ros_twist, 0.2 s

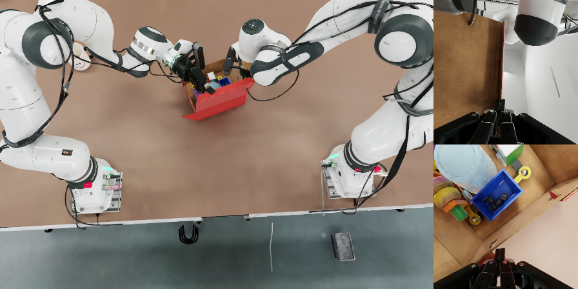R 344 -133 76, -5 -2 -100, 94 -33 -4, 3. L 219 22 278, -76 -64 12, 13 4 99, 4. Camera -255 16 1139, 31 0 -95, -6 -100 -1

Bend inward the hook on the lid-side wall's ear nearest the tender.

right_twist: {linear: {x: 0.002, y: 0.011, z: -0.005}, angular: {x: 0.04, y: 0.01, z: -0.03}}
right_gripper: {position: 0.000}
left_twist: {linear: {x: 0.000, y: 0.000, z: 0.000}, angular: {x: 0.00, y: 0.00, z: 0.00}}
left_gripper: {position: 0.000}
